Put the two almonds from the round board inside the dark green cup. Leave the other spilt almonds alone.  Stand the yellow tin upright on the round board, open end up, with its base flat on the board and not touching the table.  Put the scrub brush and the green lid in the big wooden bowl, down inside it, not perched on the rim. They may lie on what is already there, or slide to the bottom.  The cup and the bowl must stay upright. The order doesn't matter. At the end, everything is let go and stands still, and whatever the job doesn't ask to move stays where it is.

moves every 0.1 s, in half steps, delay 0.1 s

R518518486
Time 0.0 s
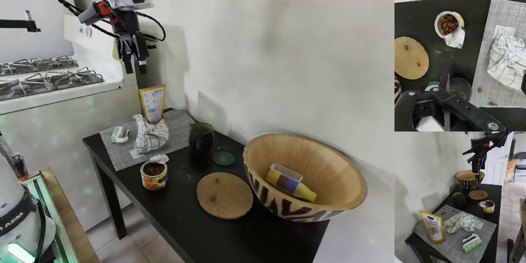C532 R457546400515598485435521573089e391454307

R538536471
R556552457
R553544465
R558546463504498500500
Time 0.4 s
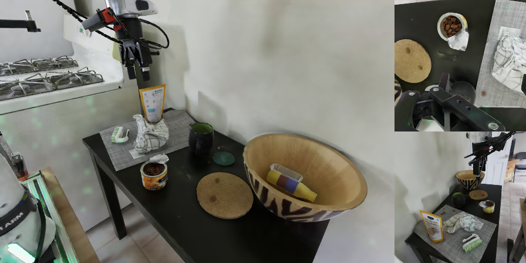C532 R461550396513598485436520574089e392453307

R560548462505498502500
R567554457505496502500
R555542464
R556546464504496500500
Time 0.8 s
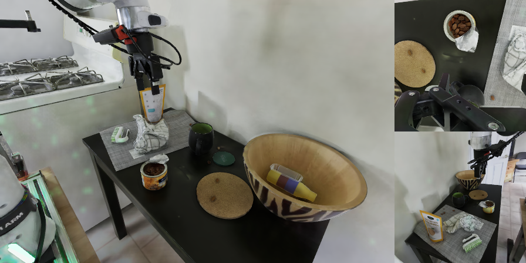C532 R469559389511598486436517575089e394453308

R558548463504498500500
R565554458506498500500
R555544464
R556546464504496500460
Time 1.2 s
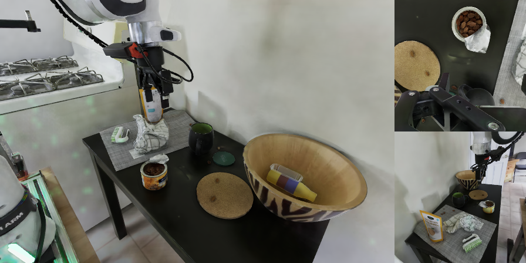C532 R475565385509599488436515575089e396453309

R558548463504496500460
R565556458504496500460
R555546466504496500460
R556548464503498501468
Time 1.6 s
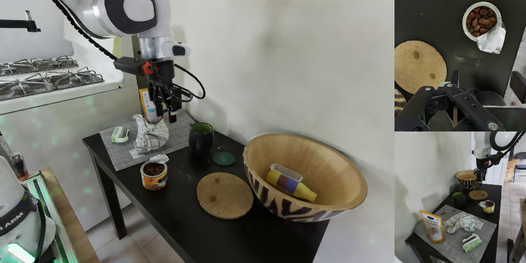C532 R482572379508599491436512576062e400452311

R558550463504498500478
R567556457504496500488
R555546464
R556550464503496501500
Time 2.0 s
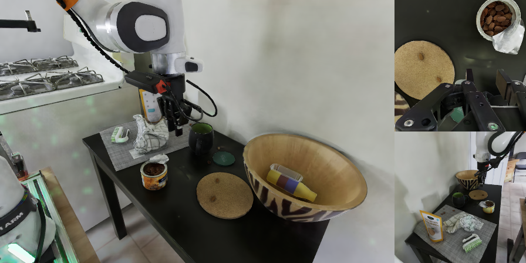C532 R489579374506600492436510576035e406452314

R559552465504498500500
R566558460505498502500
R555546466
R558550467
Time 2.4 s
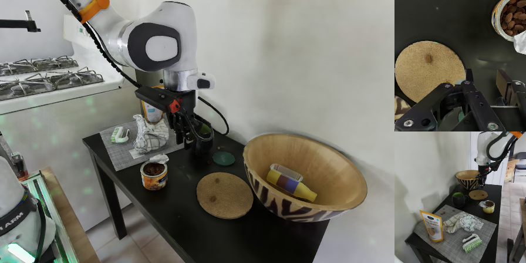C532 R496587368504600494436508576036e413453317

R561552470505498502500
R569558467507498501500
R558546474505498502500
R560552473505500502500
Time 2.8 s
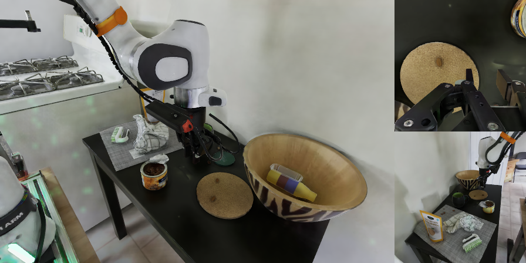C532 R502595362503600495435506576036e421454320

R563556474508500503500
R566560471508500503500
R558550474505498502500
R554548478
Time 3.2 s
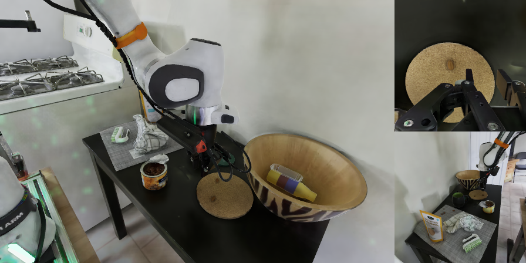C532 R509602357501600497435503576036e430457324

R548542486504498500500
R543538489
R539534490
R536528492
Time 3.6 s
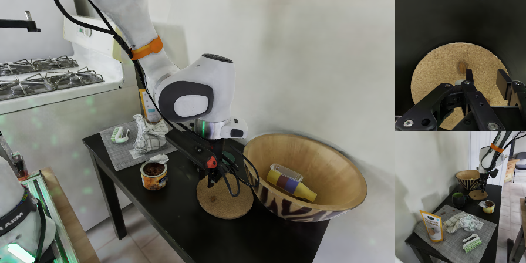C532 R513609354499600498435501576036e437460326

R532524493
R528518495
R528516495
R526516496
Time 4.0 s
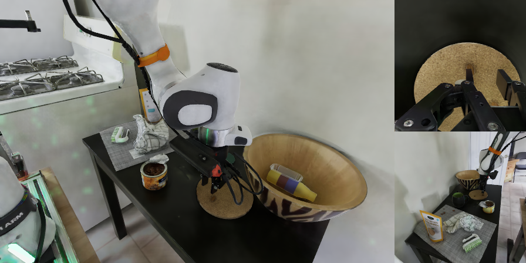C532 R515612352499600498435501576036e441462328

R526516496506500498500
R523512499
R522506500
R519502503
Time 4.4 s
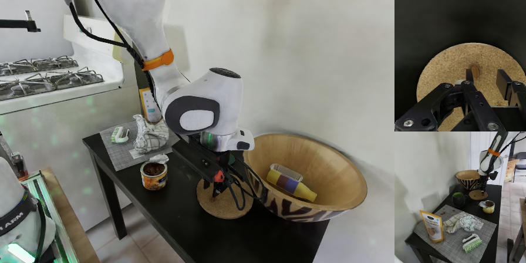C532 R517614351499600498435501576036e443463328

R516500506
R516500506
R515500505
R512500504
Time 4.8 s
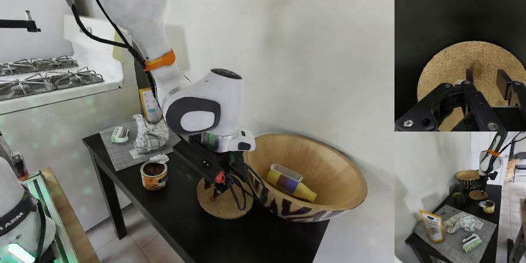C532 R518615351499600499435500576036e443464328

R509500501
R504500500
hold
hold
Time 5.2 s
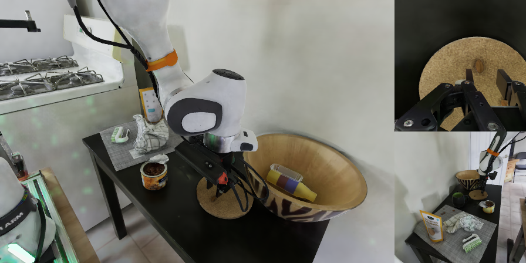C532 R519615351500600500435500576036e444464328

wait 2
R499512498500498500500
R499520498
R498526496500496500500
R498528496
R498526496500496500500
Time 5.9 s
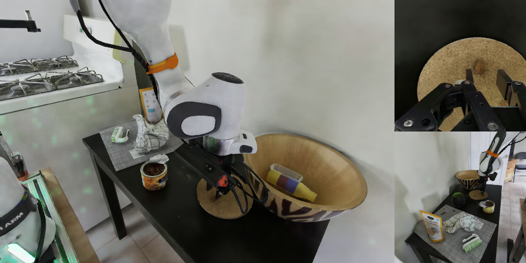C532 R519617351500600500434500575036e446465329

R499522498500496500500
R501520497500494500500
R501520497
R502514499
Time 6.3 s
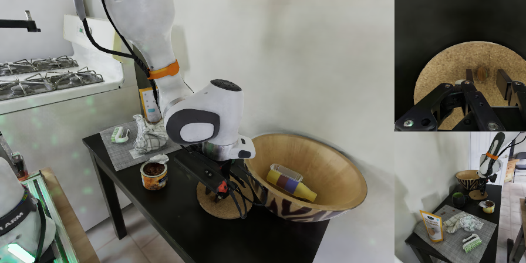C532 R519620351500600500432500574036e448467329

R502508499
hold
hold
hold
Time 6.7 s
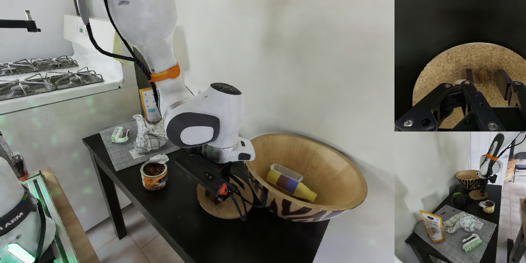C532 R519622351500600500432500573036e449468330

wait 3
R500500500500500500465
R500500500500500500465
R500500500500500500467
R500500500500500500477
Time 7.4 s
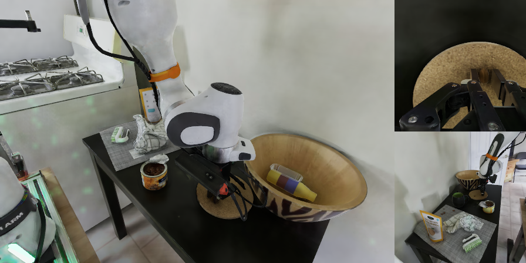C532 R519622351500600500432500573019e449468329

R500500500500500500487
R500500500500500500489
R500500500500500500489
R500500500500500500489
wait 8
R498476512
R497454523
R489428557
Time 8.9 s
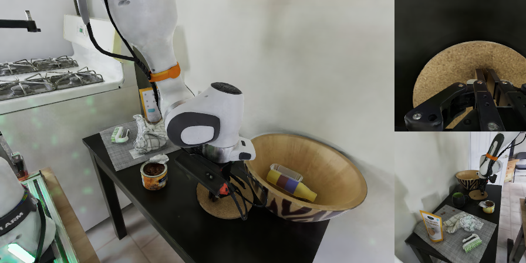C532 R520621351501600501431500573012e449467330

R479408585
R471406597
R468414595495502504490
R469428582493502505490
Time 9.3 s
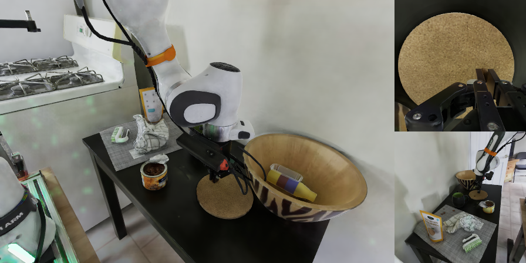C532 R519611364502600503431499572012e443464330

R473438572493502503490
R477444570493502503490
R477446570493502503490
R478446572493502503490
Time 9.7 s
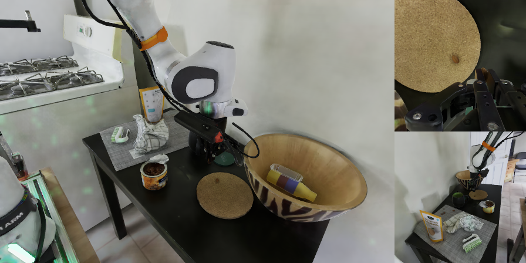C532 R517603378501600503430498571012e438462332

R480446573493502503490
R482446572492502501490
R482446572492502501490
R484446572490502502490
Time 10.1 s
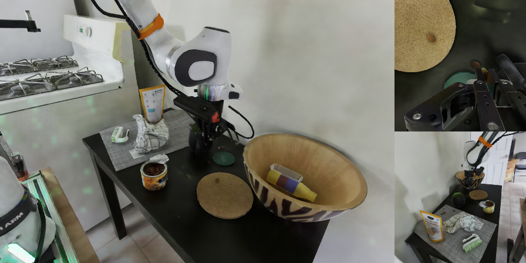C532 R515596391500600504429497571012e436462334

R484448572490502502490
R488456574489502500490
R491466577489504500490
R494476578489504500490
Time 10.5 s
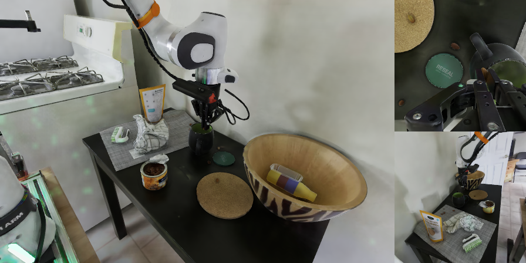C532 R512589404500600504429497570012e435462336

R499516565489504500490
R504550550489504500490
R506572536489504500490
R509560522491502499490
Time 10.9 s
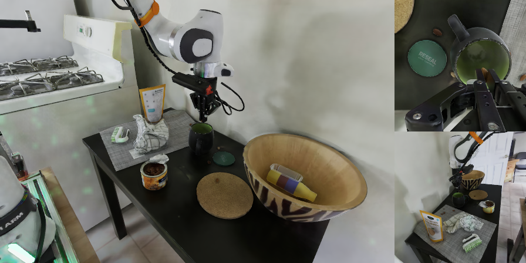C532 R511590415499600503429497570012e437465341

R510556513492502497490
R511546506494502496490
R508542503494504496490
R507536501494504496490
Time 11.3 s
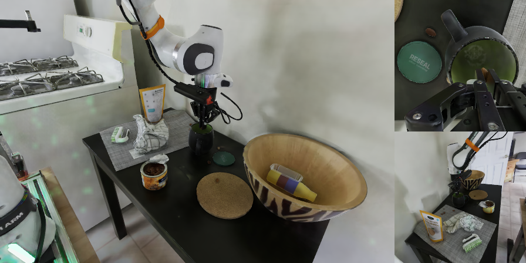C532 R511599417498600502429497570012e442469345

R507532501494504496490
R507526501495502493490
R507522501495502493490
R506520500495502493490
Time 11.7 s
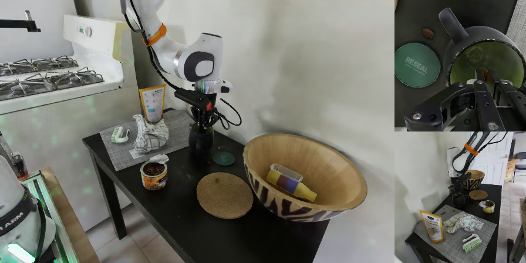C532 R511604417497600502429497570012e444471347

R504520498494504496490
R504518498494504496490
R504514498494502496490
R506508500495502493490
